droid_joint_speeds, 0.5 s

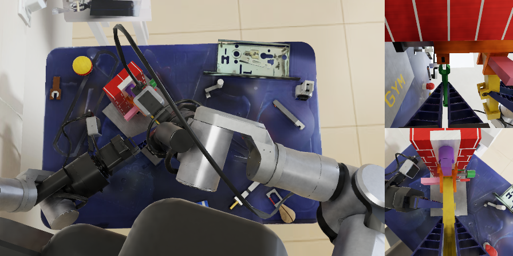R joints -64 -22 62 -111 -46 82 -59, 306 107 187, 23 42 -88, 88 -48 0, 18. L joints -20 47 -88 -74 64 -67 18, 308 128 101, 81 -59 0, 0 1 100, 9. Camera 138 -1 1166, 18 5 -98, 28 -96 0

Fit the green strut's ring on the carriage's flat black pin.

[0.00, 0.00, 0.00, 0.00, 0.00, 0.00, 0.00, 1.00, 0.00, 0.01, 0.00, 0.03, 0.00, -0.01, -0.03, 1.00]
